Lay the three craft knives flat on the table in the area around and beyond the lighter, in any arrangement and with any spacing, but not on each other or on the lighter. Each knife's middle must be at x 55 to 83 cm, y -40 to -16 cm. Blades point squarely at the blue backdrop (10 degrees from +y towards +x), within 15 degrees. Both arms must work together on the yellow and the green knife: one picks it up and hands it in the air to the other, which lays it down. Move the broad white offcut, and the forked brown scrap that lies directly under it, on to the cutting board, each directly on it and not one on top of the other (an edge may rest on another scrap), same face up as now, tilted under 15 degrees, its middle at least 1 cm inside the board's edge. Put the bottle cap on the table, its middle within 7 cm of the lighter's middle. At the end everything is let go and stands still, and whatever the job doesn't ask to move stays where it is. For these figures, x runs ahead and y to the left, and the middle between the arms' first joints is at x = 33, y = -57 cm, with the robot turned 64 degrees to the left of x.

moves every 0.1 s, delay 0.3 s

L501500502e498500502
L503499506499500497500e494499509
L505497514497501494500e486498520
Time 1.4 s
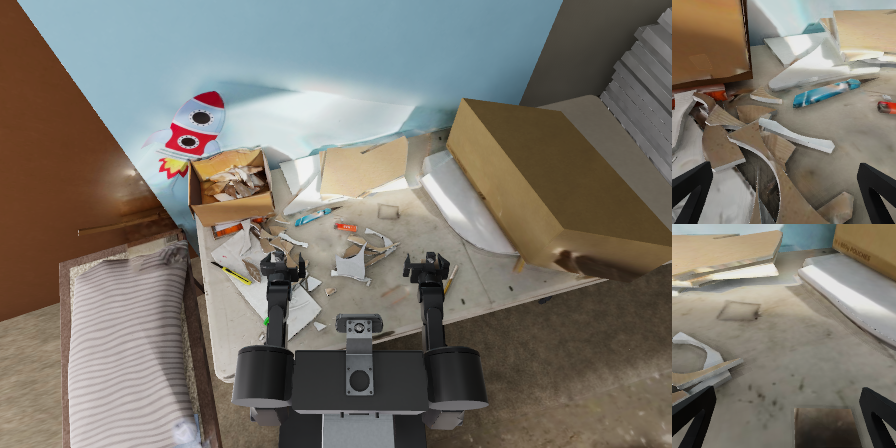C561 R567813391503536593600500497099e575812270 L450813393501536593600501499099e437812274

L505496523496501493500e477495531
L505498527494501493500e471491540
L506503528490501492500e467487545
L503507527486501492500e464481550
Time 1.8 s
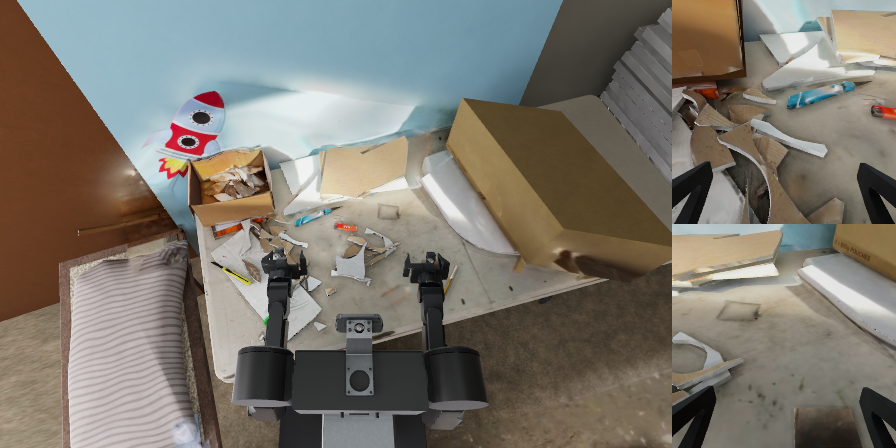C561 R567813391503536593600500497099e575812270 L452812398504539592600492499099e433810281

L498510525482500493500e461474553
L489513521478498495500e459466553
L480516514475496496500e458460551
L469517507473492498500e459454547
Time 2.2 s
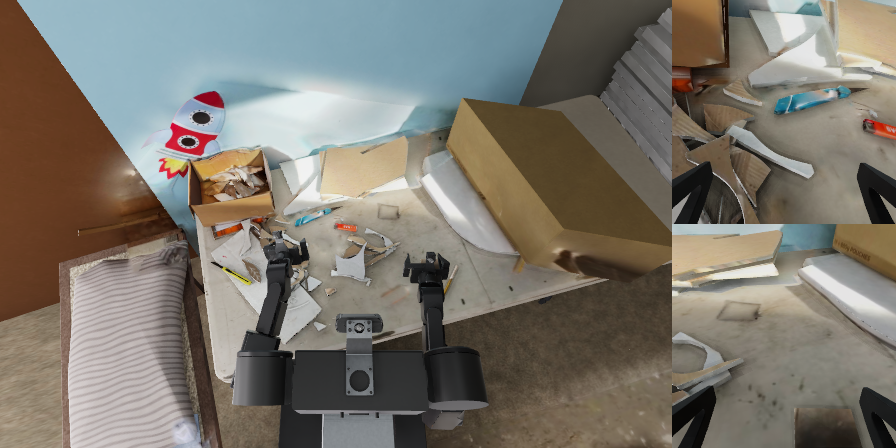C561 R567813391503536593600500497099e575812270 L454815408511556582597477503099e419803299

L457517498471488499500e460449541
L447512490470485500500e462445534
L438505483471482501500e464444526
L435498477472478500500e468444519
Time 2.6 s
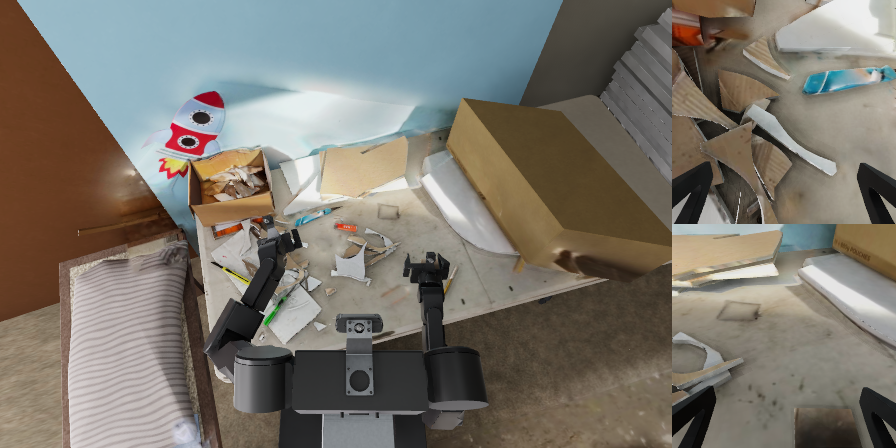C561 R567813391503536593600500497099e575812270 L444822410510584554593474524099e404785317

L436492472474476499500e471446513
L441486470477475499500e475450507
L446483470480476499500e479456502
L457483473484478497500e483463499
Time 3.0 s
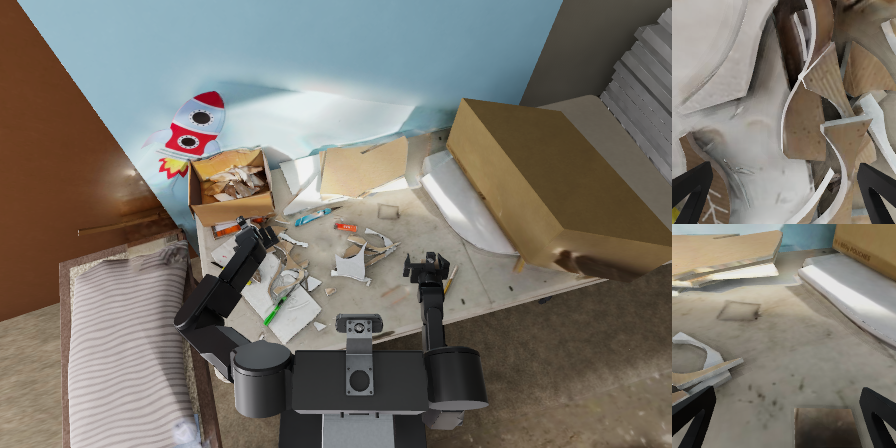C561 R567813391503536593600500497099e575812270 L421822400503599515580488559099e391764327

L466484476487480497500e487471497
L475487482491485498500e491479497
L486493490495491499500e495487499
L494498496498497500500e499495500
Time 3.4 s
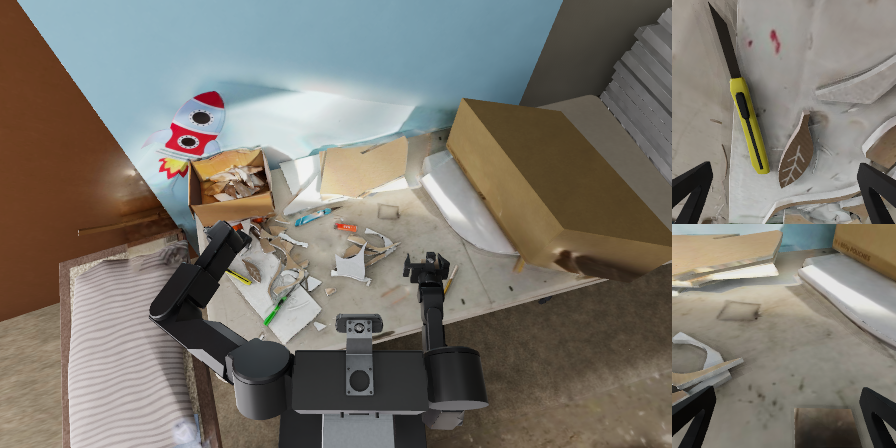C561 R567813391503536593600500497099e575812270 L404815388506599491557504582099e384749328

hold
hold
hold
hold
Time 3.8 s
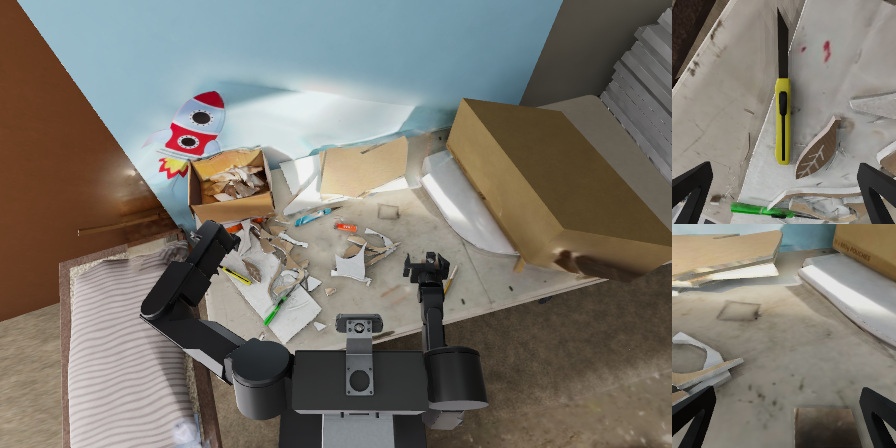C561 R567813391503536593600500497099e575812270 L401813385508599488550506586099e382745327

L496505502499501500460
L491509504499502500460
L493512503499500500460
L498512501499499500466
L504513500499501500482e503500505
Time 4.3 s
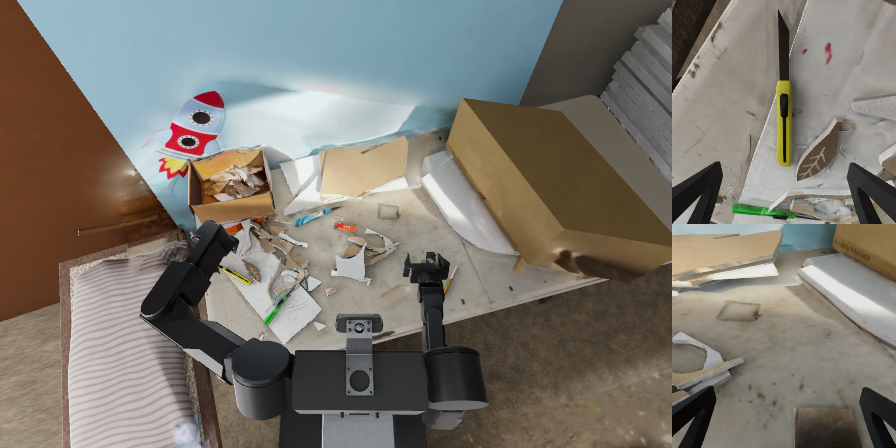C561 R567813391503536593600500497099e575812270 L398815386508599487551507586066e382745327

L506513499499501499494e503500504
L501510499
L501506504
L504508502
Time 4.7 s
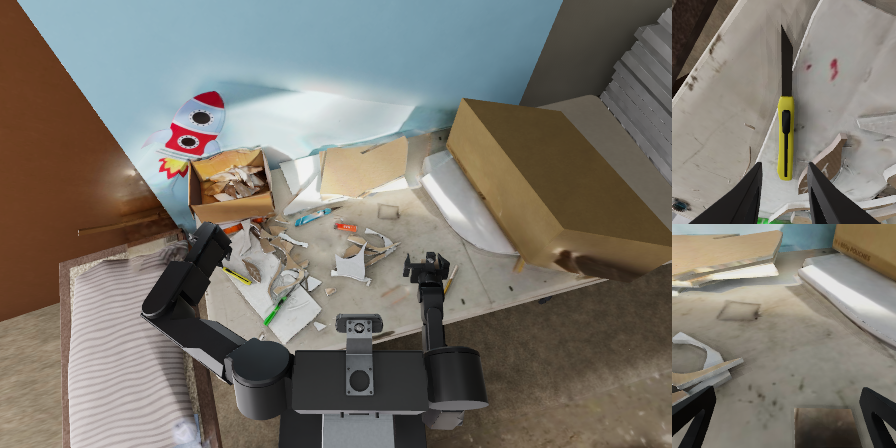C561 R567813391503536593600500497099e575812270 L398819385508598485551509586031e383745328

L506508501
L505507499
L504506499
L505504500
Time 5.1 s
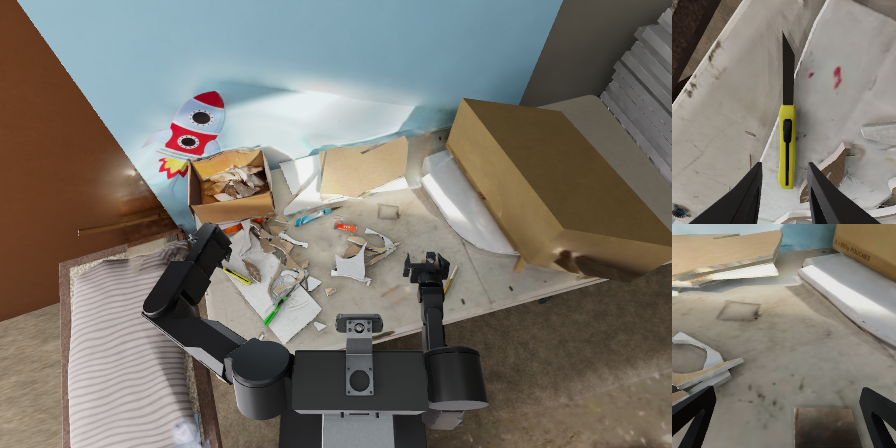C561 R567813391503536593600500497099e575812270 L397820386508599487550508586031e383746328

L505504499
L505504499
L505504500
L504503500
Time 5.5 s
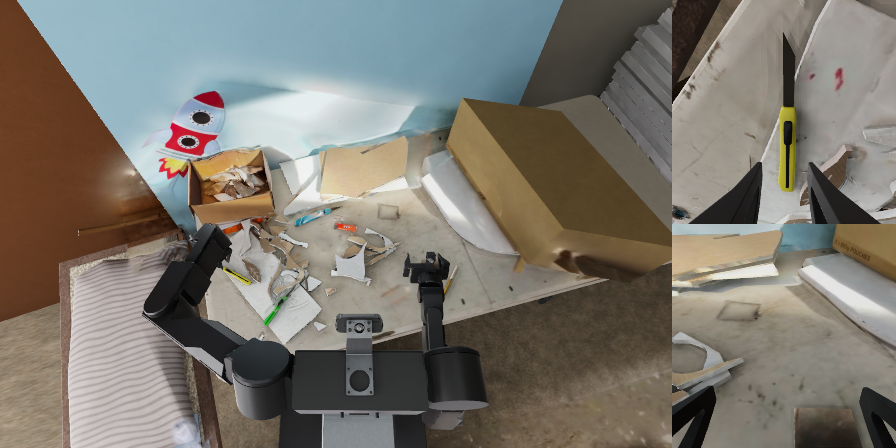C561 R567813391503536593600500497099e575812270 L397821386508599486550508586031e383746328

L503502500
hold
hold
hold
hold
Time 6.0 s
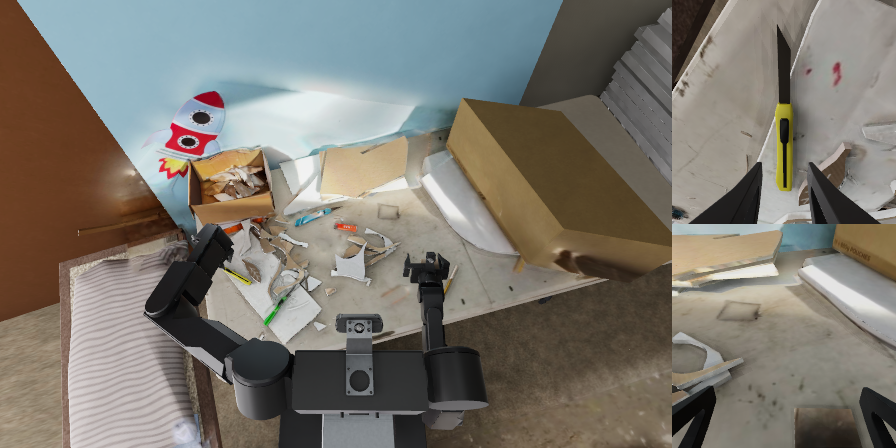C561 R567813391503536593600500497099e575812270 L398821386508599486551508586031e384747328

L498509500
L497517499
L498517497
L499514497
L499510500
L500511499
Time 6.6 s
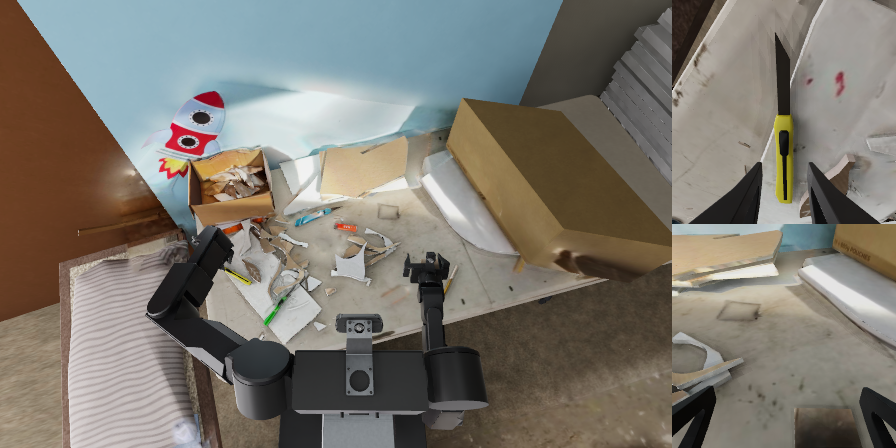C561 R567813391503536593600500497099e575812270 L397826385508599486551508585031e384749328

L501510499
L501506500
L500505500
L500507499
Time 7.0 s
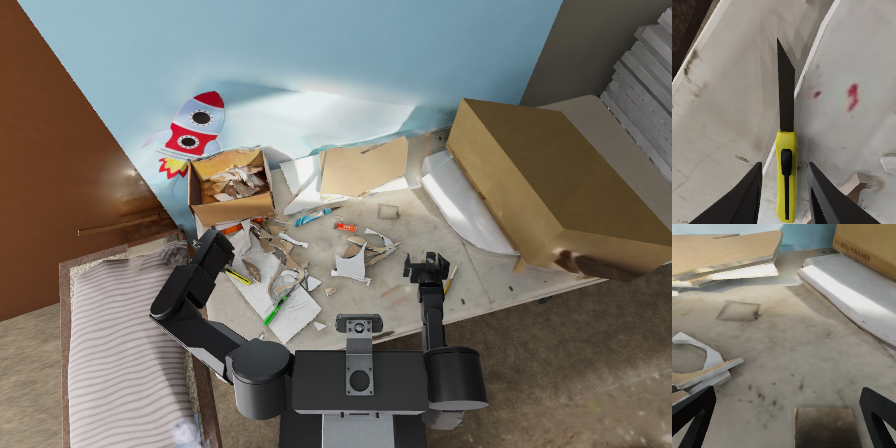C561 R567813391503536593600500497099e575812270 L397830385507599486551508585031e385752328

L501509498
L502507499
L502503500
hold
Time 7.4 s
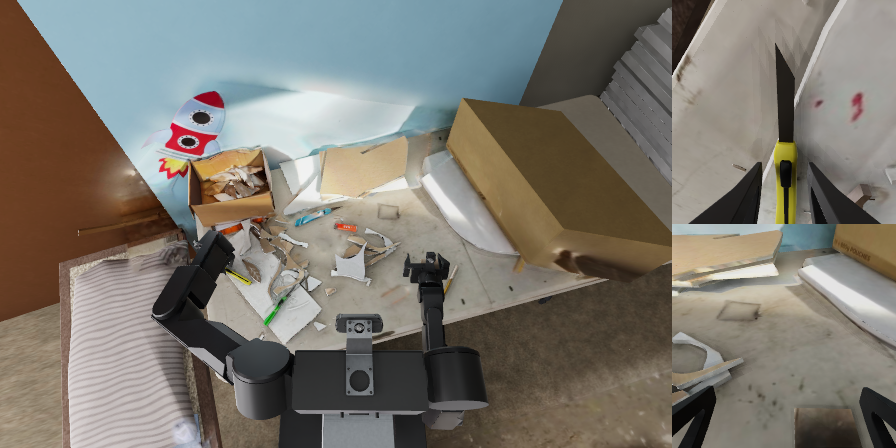C561 R567813391503536593600500497099e575812270 L396832385507599486551508586031e386753328

hold
hold
L501500500501500500476
L500500500501500500476
L501500499500500499488
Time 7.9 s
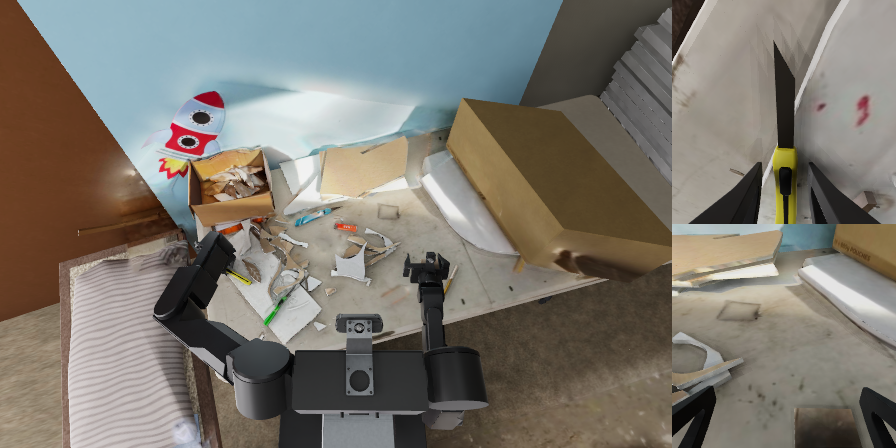C561 R567813391503536593600500497099e575812270 L397833385508599486551508586031e386754328

L500500499500500500492
L500500499500500500492
L500500499500500500492
L499487502
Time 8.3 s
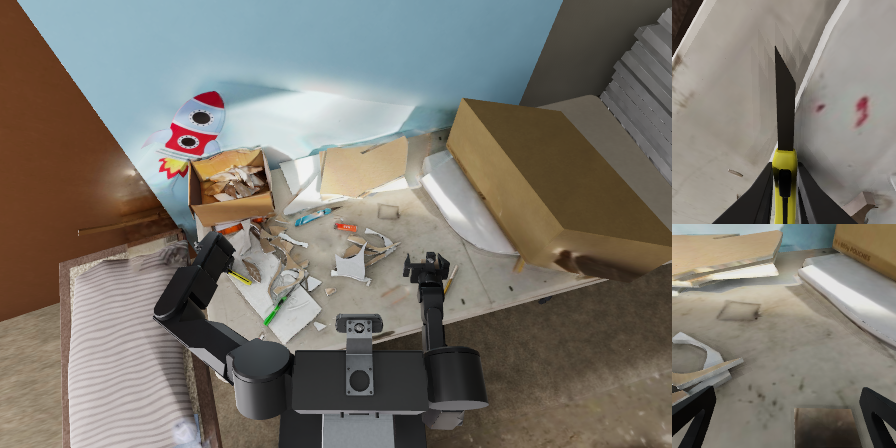C561 R567813391503536593600500497099e575812270 L397833386508599487551508586016e386754328

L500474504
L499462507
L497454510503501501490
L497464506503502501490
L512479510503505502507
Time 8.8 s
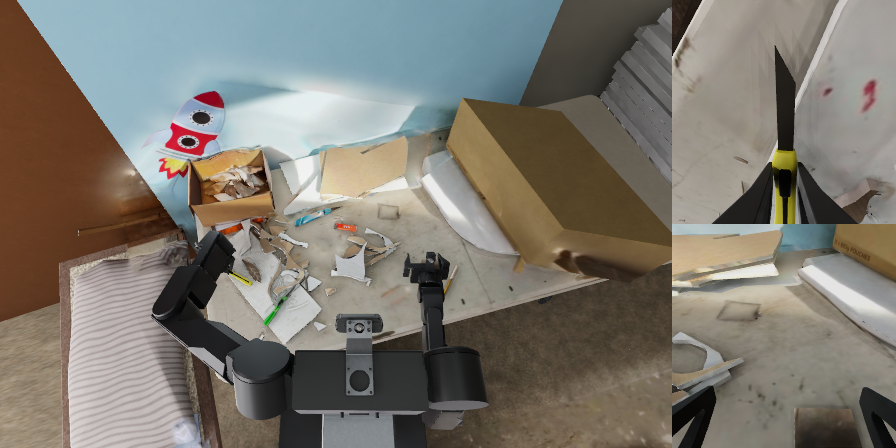C561 R567813391503536593600500497099e575812270 L398827385510598485550509586014e385751328

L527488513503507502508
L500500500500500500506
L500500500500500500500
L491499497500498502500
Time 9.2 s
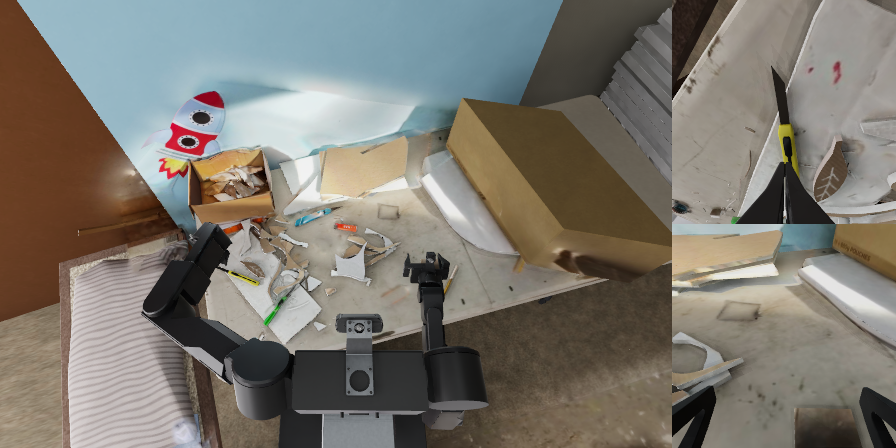C561 R567813391503536593600500497099e575812270 L400819387508599486552508585004e383745329

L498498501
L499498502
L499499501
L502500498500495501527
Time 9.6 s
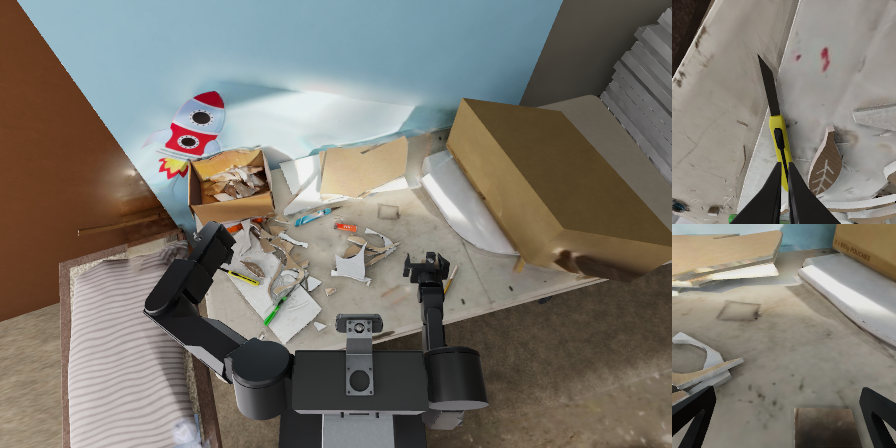C561 R567813391503536593600500497099e575812270 L400819387508599486552508585004e384746329

L506502496501491501527
L511504494501491499517
L517505493501492498500
L513513497502496498500
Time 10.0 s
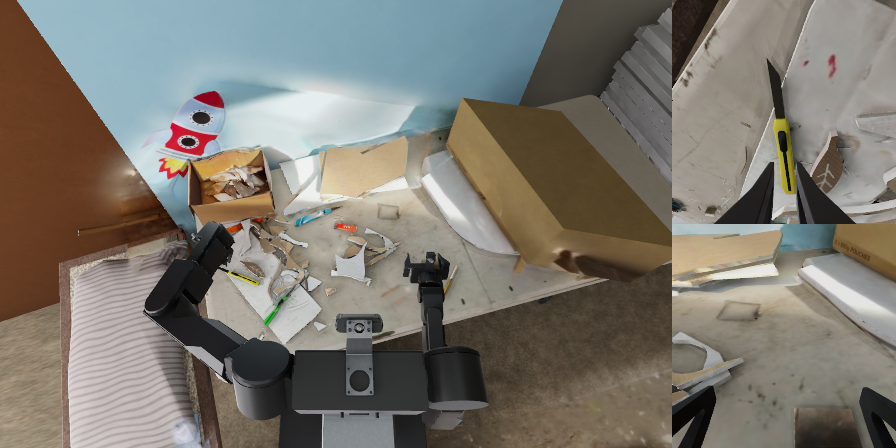C561 R567813391503536593600500497099e575812270 L399819386506599487545509589028e384747328

L509519499
L505519498
L503515500
L500513500
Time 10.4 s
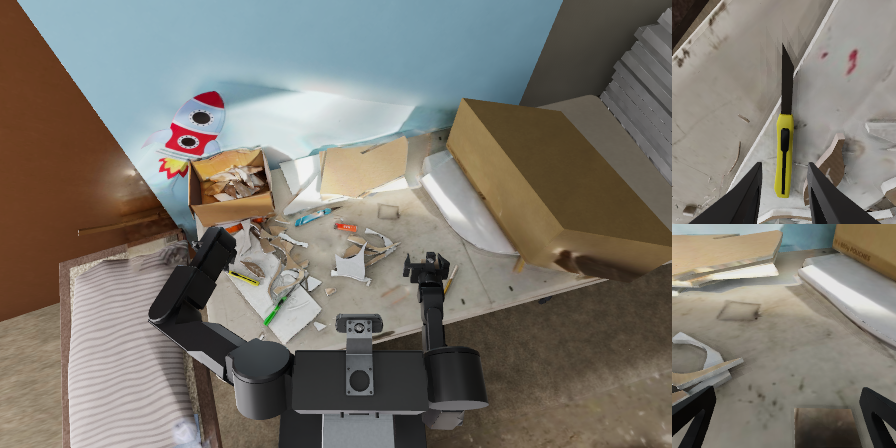C561 R567813391503536593600500497099e575812270 L402823383508599489539507592031e384753326

L500513499
L500511499
L500507500
L500507501
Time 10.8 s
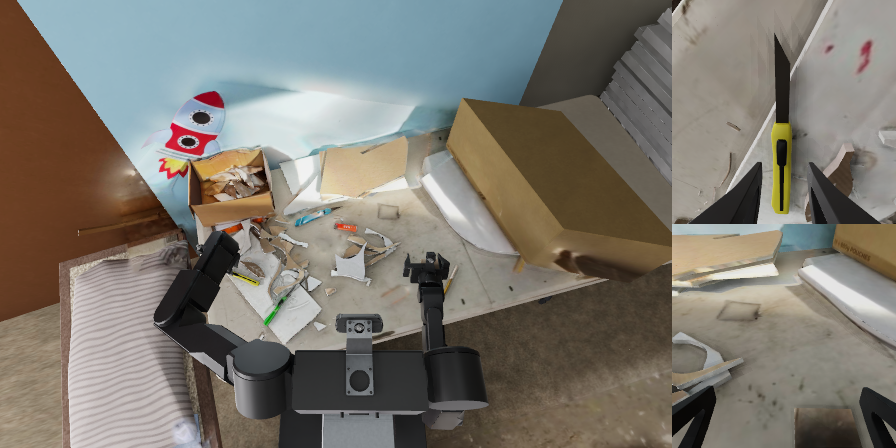C561 R567813391503536593600500497099e575812270 L403828383509599489539507592031e386757325

L500508501
L501510499
L500509499
L500506500e501499503
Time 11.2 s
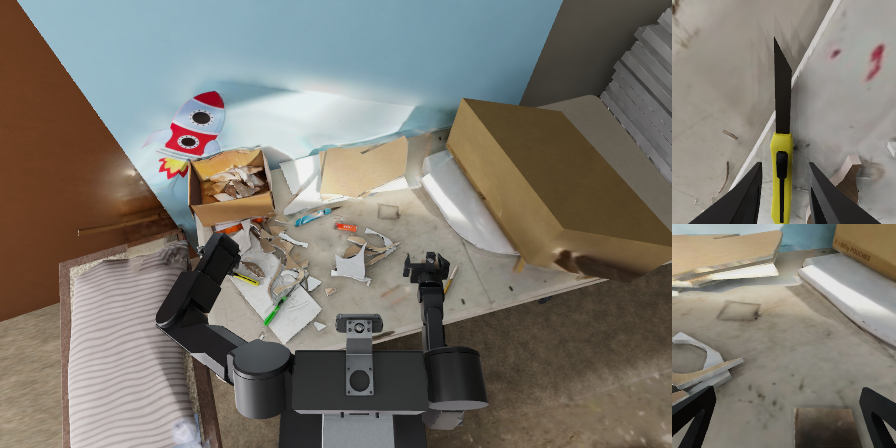C561 R567813391503536593600500497099e575812270 L403831383509599489539506592031e386758325

L500503501e501498503
L500500500
L500500500
hold
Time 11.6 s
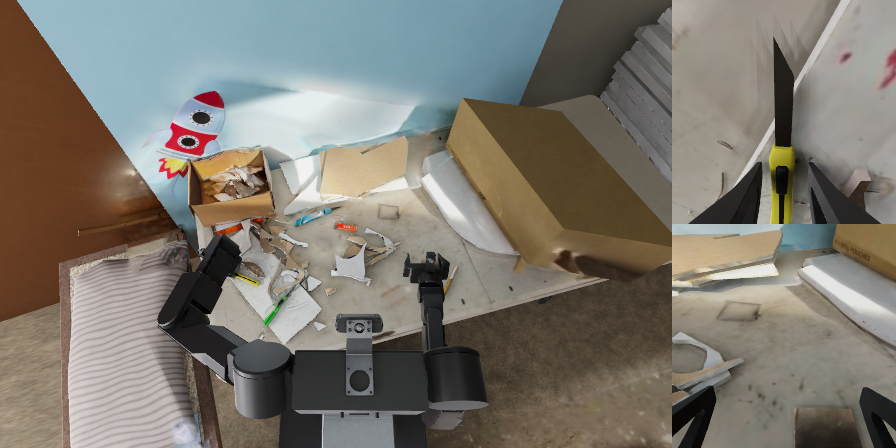C561 R567813391503536593600500497099e575812270 L402833383508599489538507592031e387760325

hold
L499500500500500500494
L499501501500500500494
L500501500500500500477
L499500500500499501481
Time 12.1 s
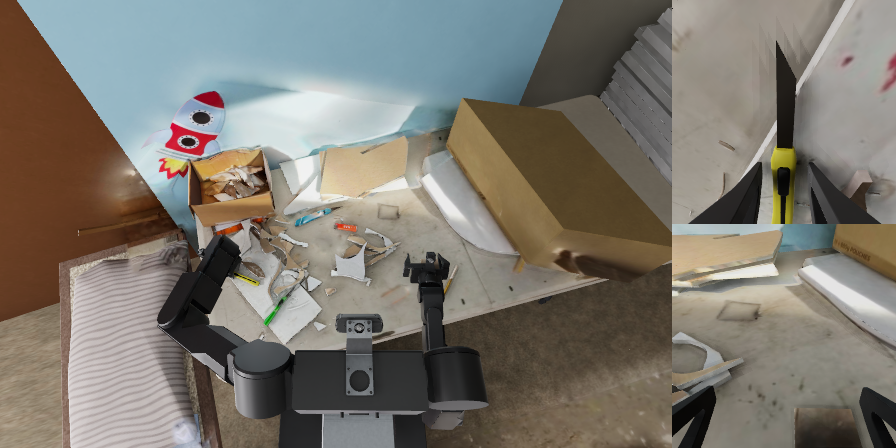C561 R567813391503536593600500497099e575812270 L403833383509599489539506592029e387759325

L499500500500500501491
L500500501500500500491
L500500500500500500491
L499487503
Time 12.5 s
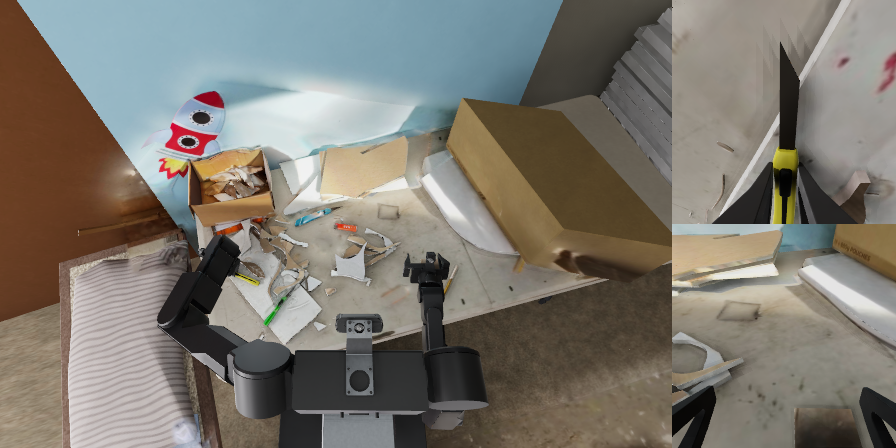C561 R567813391503536593600500497099e575812270 L403833383509599489539506592016e386758325

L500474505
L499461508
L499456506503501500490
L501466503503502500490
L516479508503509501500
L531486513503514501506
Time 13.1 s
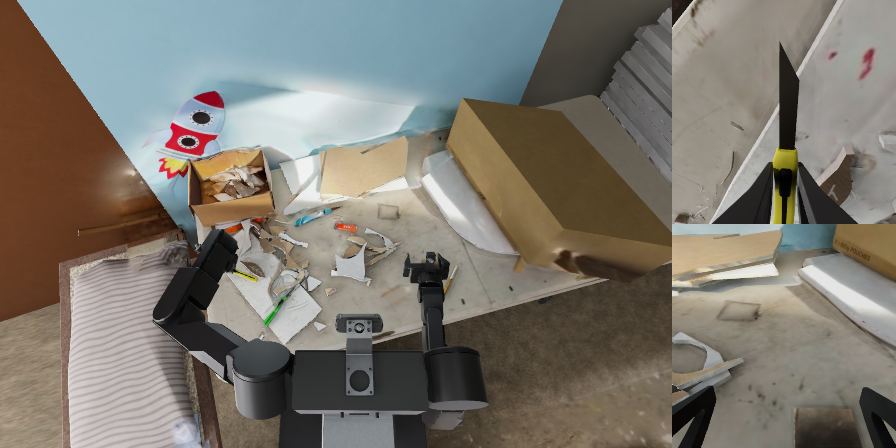C561 R567813391503536593600500497099e575812270 L402822384509599488537508593003e385753327

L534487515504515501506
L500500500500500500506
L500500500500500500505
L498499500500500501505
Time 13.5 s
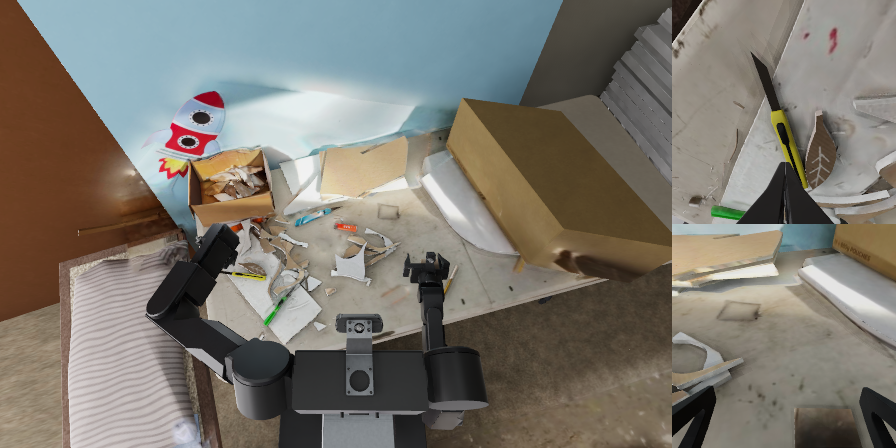C561 R567813391503536593600500497099e575812270 L408816386507599490547506588001e384748328

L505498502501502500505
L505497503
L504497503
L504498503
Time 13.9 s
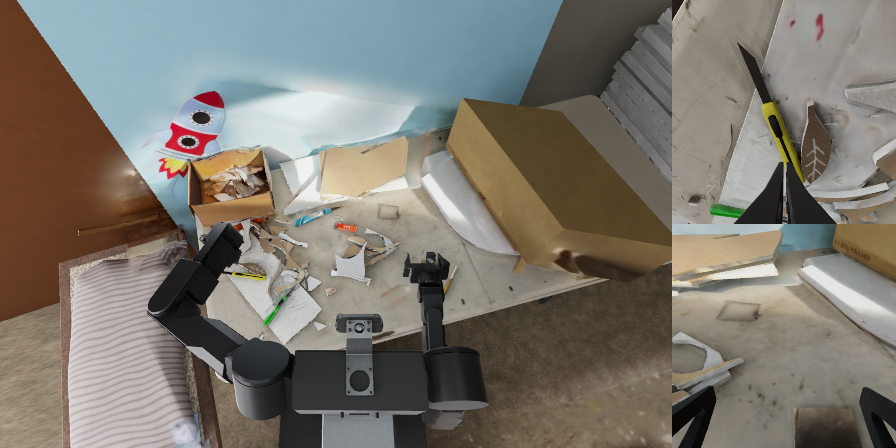C561 R567813391503536593600500497099e575812270 L407817386506599489546507588002e385748329

L506508497506505502526
L507515493510507505526
L511521484506507503515
L509518489503505501506
L506511497503503500500
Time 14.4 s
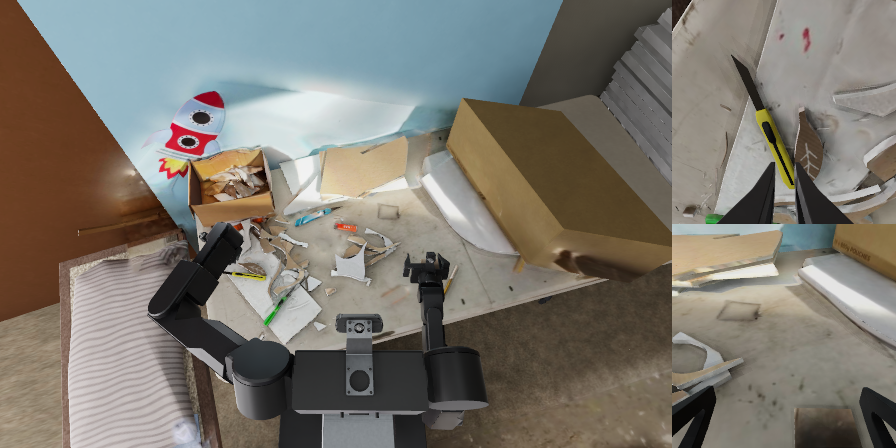C561 R567813391503536593600500497099e575812270 L407818386501600497549502587026e384751327

L505510499
L504510496
L503509498
L501508500
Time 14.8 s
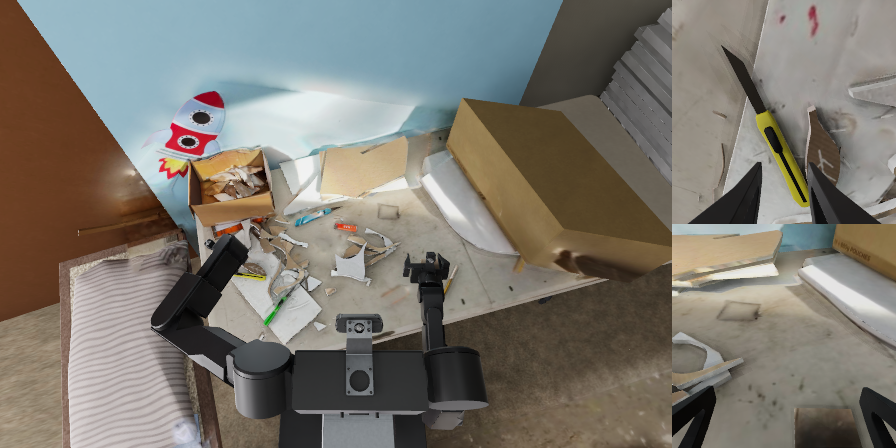C561 R567813391503536593600500497099e575812270 L409824383500600500552500585031e384757323

L500510499
L500511498
L498511498
L498508498
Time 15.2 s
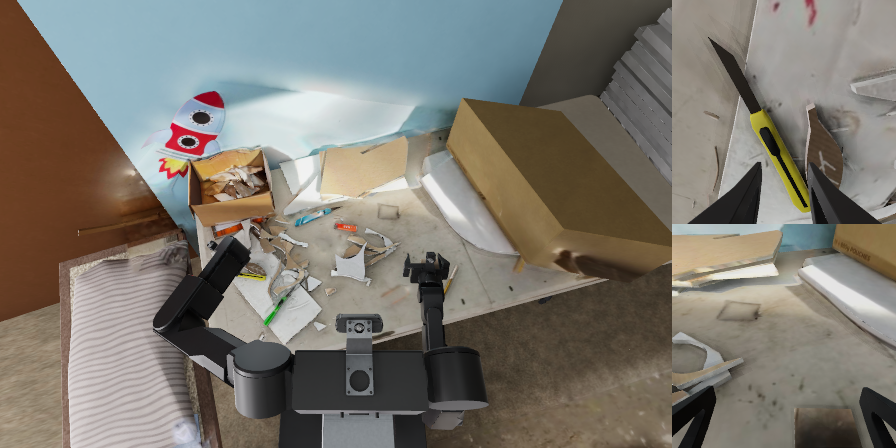C561 R567813391503536593600500497099e575812270 L410826383501600501554499584031e385759322

L499506498
L499504499
L499504499
L498503499
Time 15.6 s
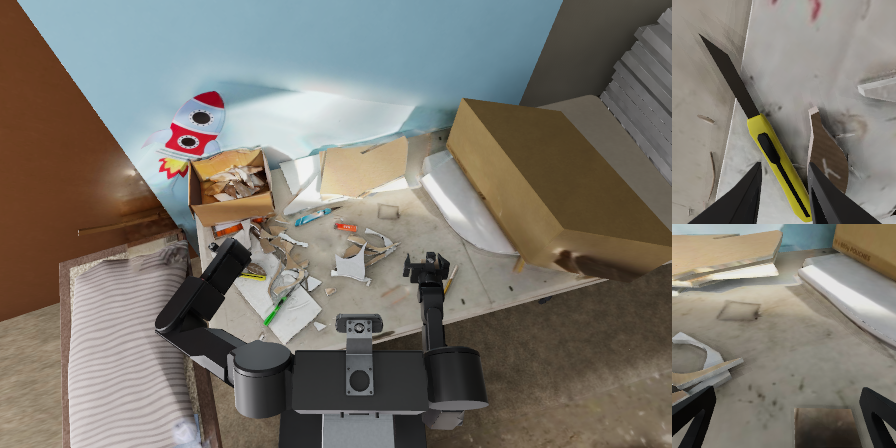C561 R567813391503536593600500497099e575812270 L410828383501600501554499584031e385760322

L498503499
L499503498
L500502499
hold
hold
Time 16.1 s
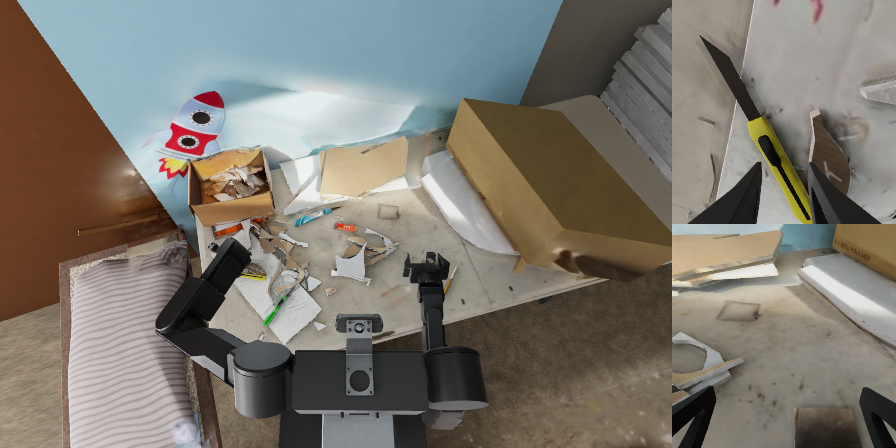C561 R567813391503536593600500497099e575812270 L410829383500600500554499584031e385761322

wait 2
L497502497
L495504495
L495503494
L497503497
L497503500
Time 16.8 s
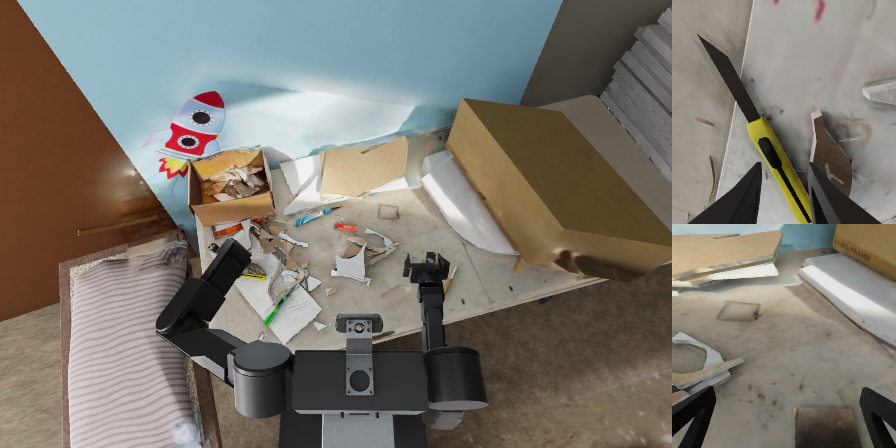C561 R567813391503536593600500497099e575812270 L410830382501600501554499584031e385761321

L497505499
L497506498
L499506499
L500505500
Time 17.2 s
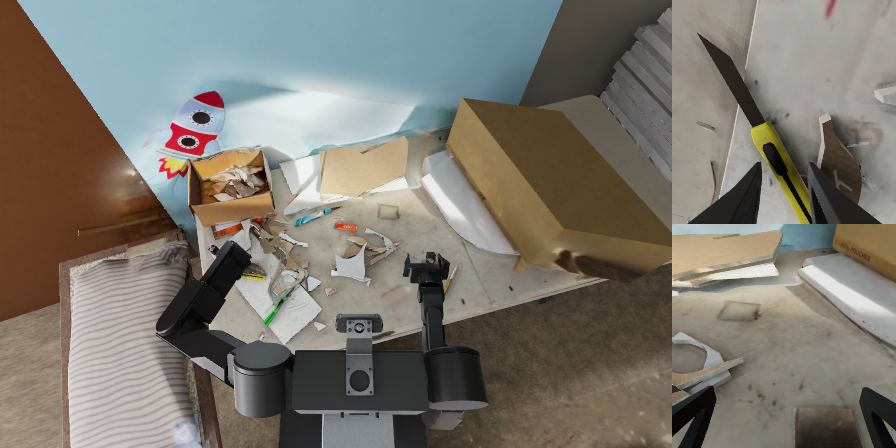C561 R567813391503536593600500497099e575812270 L409832382501600501554499584031e385762321

L500504500
L499503499
L500502499
L500502499
